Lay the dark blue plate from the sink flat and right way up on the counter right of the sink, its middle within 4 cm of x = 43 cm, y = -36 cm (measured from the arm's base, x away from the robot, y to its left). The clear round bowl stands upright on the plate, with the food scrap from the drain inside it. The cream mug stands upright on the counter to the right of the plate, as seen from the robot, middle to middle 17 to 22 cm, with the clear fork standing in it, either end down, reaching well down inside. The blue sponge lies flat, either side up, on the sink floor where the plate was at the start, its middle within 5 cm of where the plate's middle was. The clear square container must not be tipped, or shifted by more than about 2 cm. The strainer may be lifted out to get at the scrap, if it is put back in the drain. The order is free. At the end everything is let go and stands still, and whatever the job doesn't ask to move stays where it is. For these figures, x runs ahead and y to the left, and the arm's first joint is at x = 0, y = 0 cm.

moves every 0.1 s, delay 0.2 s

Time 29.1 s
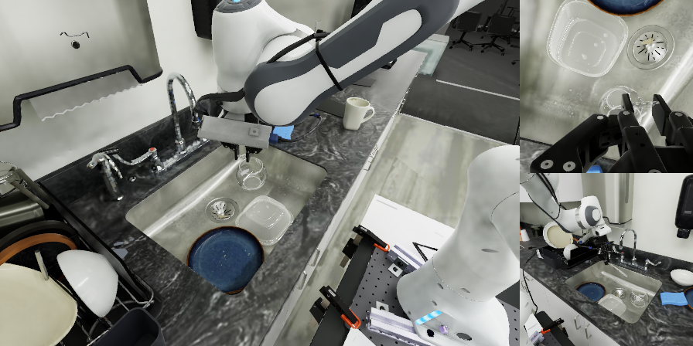C541 R499596383500598520404495526025e597486320

R556468551490522509490
R554471552490522509490
R552472553490522509490
R551472556490522508490
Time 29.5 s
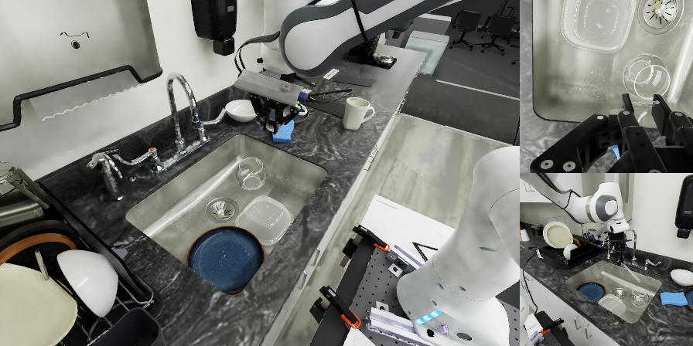C541 R517586401495599512413490548025e608485321

R549473559490522508490
R548475562490522508490
R548476564490522508490
R547480568491522507490
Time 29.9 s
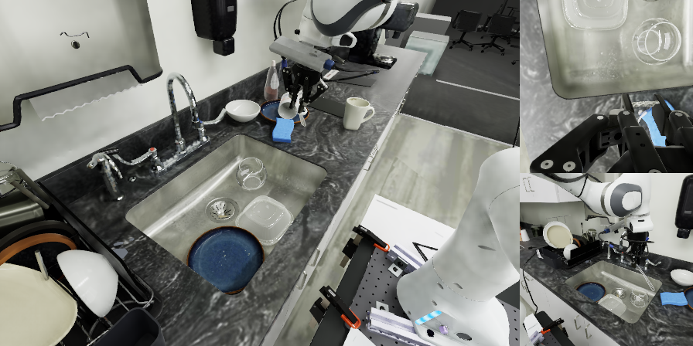C541 R532579415489599505425488565025e612485322

R547482571491522506490
R546484573491522505490
R546485575491522505490
R546486577491521504490
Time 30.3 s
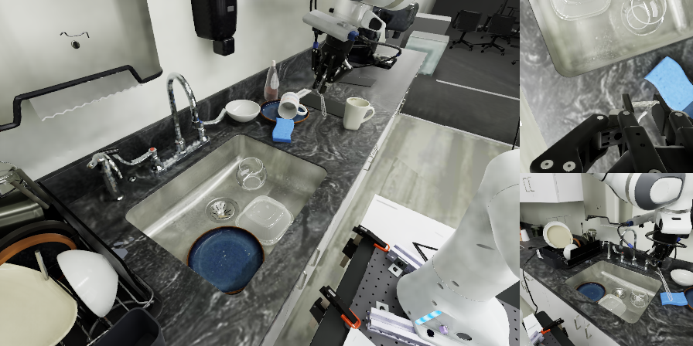C541 R552572435477597498445489583025e609486327

R547486579492521503490
R547487580492521503490
R547488581491521502490
R544498575492517501490
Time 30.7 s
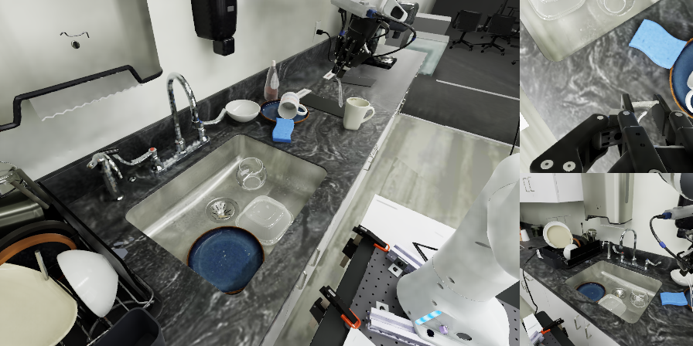C541 R566567451468595495464492593025e601489336

R540509570494514499490
R533527558496508497490
R526540548497503496490
R519551536498500497490
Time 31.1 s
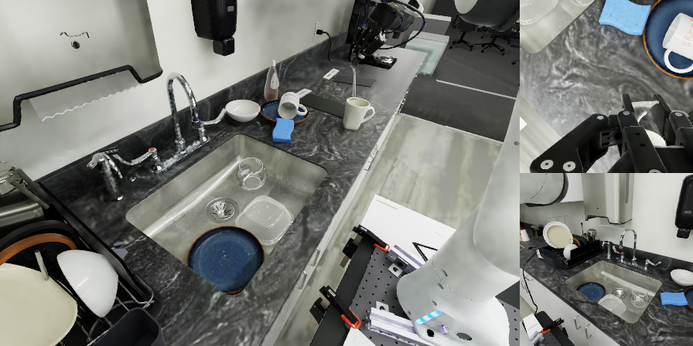C541 R584565472461592496484498599025e595498355

R516556527498500497490
R513554520
R512551517
R509545515
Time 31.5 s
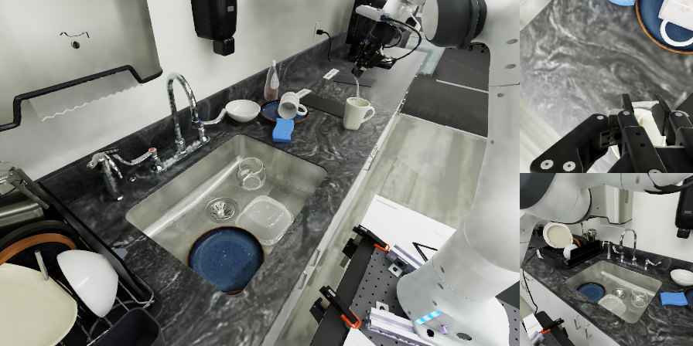C541 R590578478463592493485501599025e594506365

R508541513
R506534511
R504529510
R501520509
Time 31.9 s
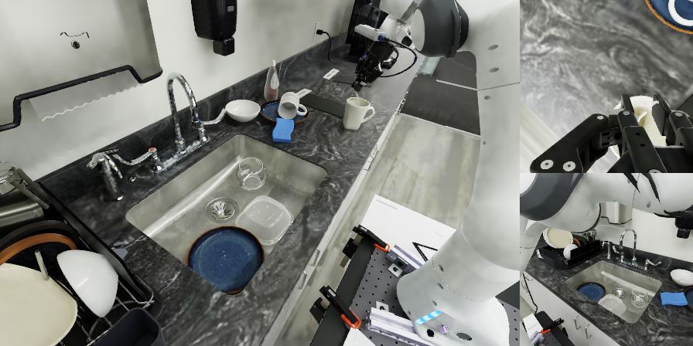C541 R595591480464593492484502599025e593510369

R498513508
R497507508
R497505508
R497505508
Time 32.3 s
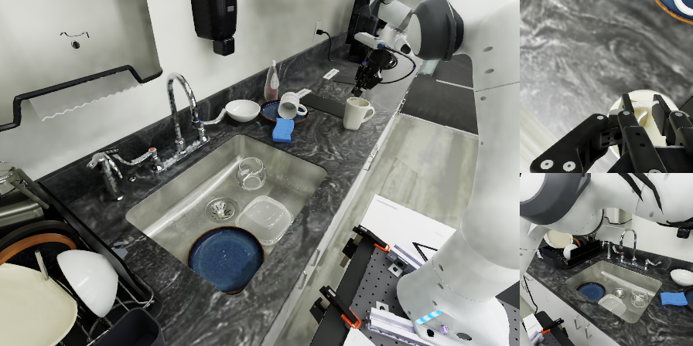C541 R596596480464593492484502599025e593512371

R497505508
R497505508
R497505506
R498505504
R499503502
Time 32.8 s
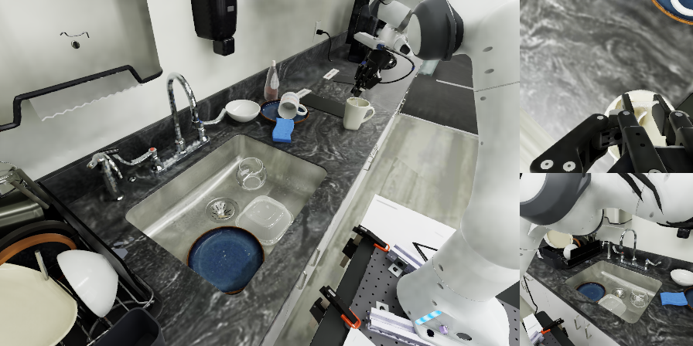C541 R596596481464593494484501599025e593512371

R499502502
hold
hold
hold
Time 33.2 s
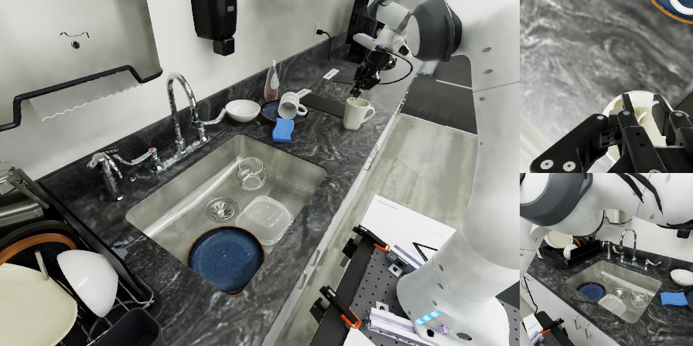C541 R596597482464593494485501599025e593512371

hold
R499500501500500500520
R499500501500500500520
R500500501500500500520
R500500501500500500514
R500500501500500499506
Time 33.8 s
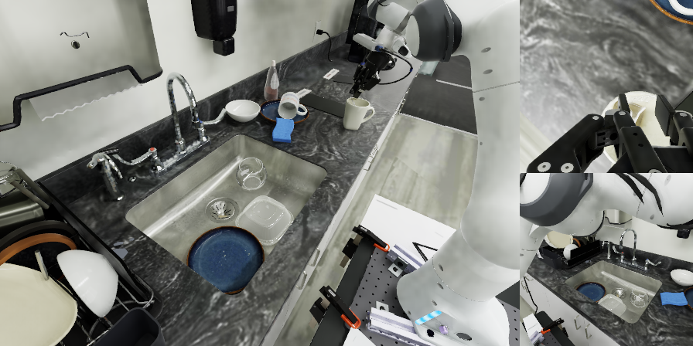C541 R596597482464593494485501599035e593512371

hold
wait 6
R504493500
R506487500
R512473500
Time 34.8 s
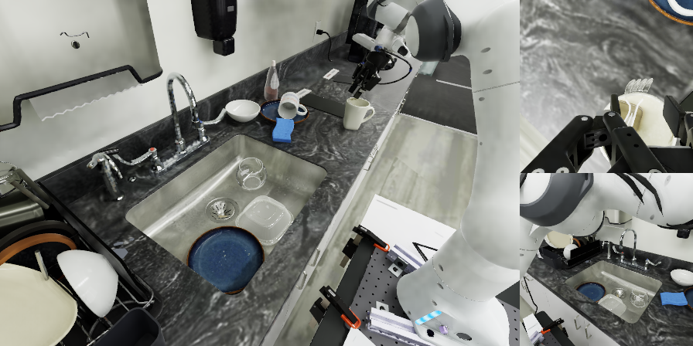C541 R595597482464593494484500599046e593512371

R517460498
R513454490498500500500
R506453483498499500500
R488461469498496499500
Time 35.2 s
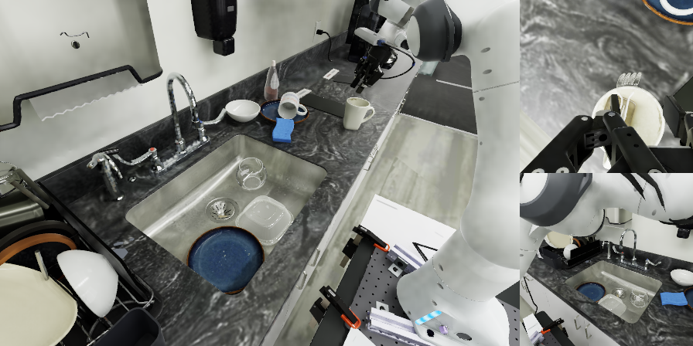C541 R598590484465594496484498599046e594511371

R473469458499494498500
R455478443499493497500
R444484433499492497500
R439492425500491497500
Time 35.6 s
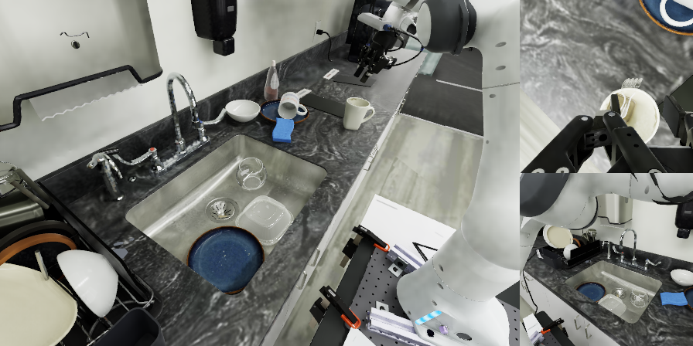C541 R594581480468595495479498598046e594507366

R440497420501491498500
R442503417501491499500
R444507415501491499500
R446511414501490499500
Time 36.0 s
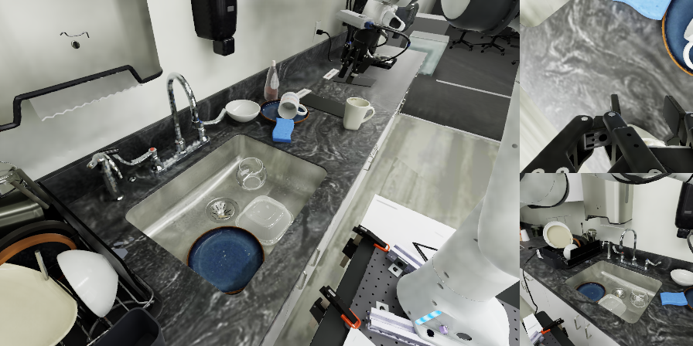C541 R575578465475597493469499595046e591496351

R445513415501490499500
R446514416501490499500
R447515418502490499500
R449515420502490499500
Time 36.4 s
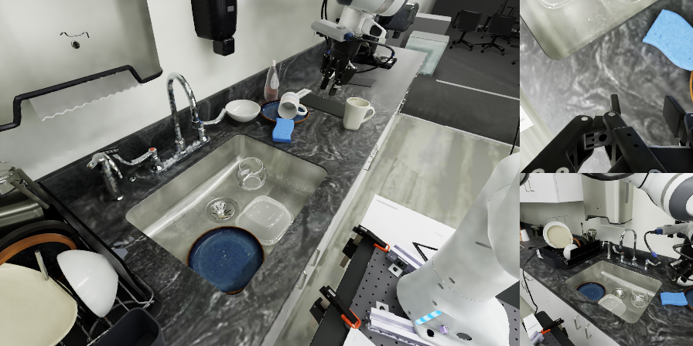C541 R554582442482598492457499591046e597488335

R451516421502490498500
R452516423502491498500
R453516425502491497500
R453516427502491497500
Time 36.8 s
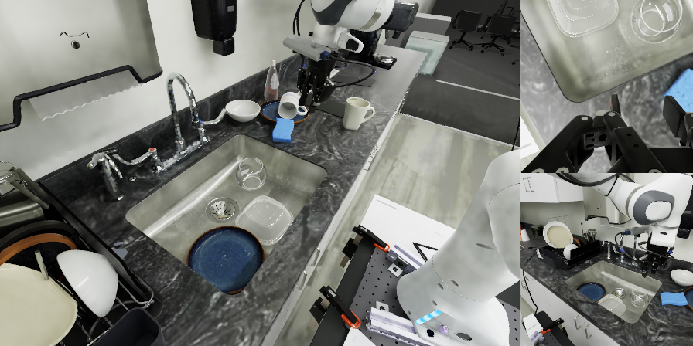C541 R538587423485599492448499586046e602486328

R454516429502490497500
R454516431502490496500
R455516432503491496500
R455516434503491495500
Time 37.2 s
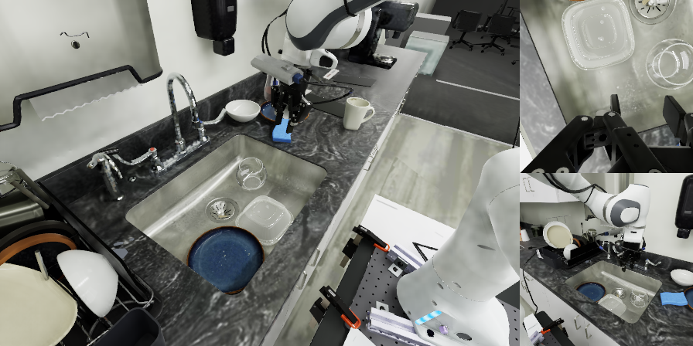C541 R517593400490599493438500578046e601485324

R454518436503491495500
R453522440503491494500
R452526443503491494500
R449532450503490493500
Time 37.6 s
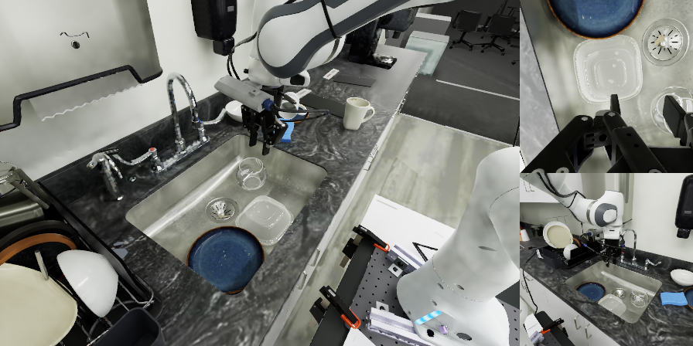C541 R503596381494600494430500572046e597486322

R446538455503490493500
R446549468500493491500
R447558478497496489500
R452570494494499488500
